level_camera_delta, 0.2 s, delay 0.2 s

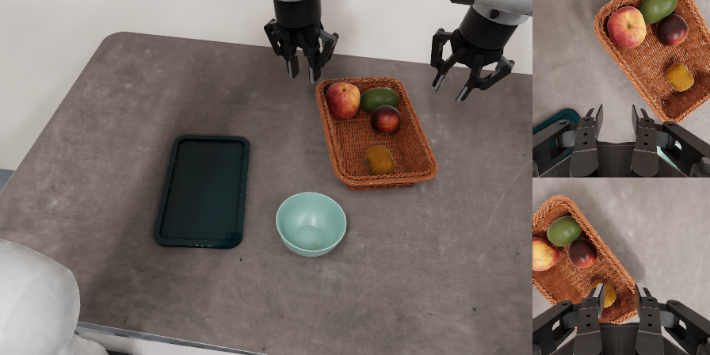R 327 519 618, -11 99 4, 83 12 -55, 34. L 69 516 658, 14 99 -3, 82 -14 -56, 34. Camera 713, 0 78 62, 100 0 0

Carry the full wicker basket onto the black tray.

R492544533503463505501 L537547525496462497499
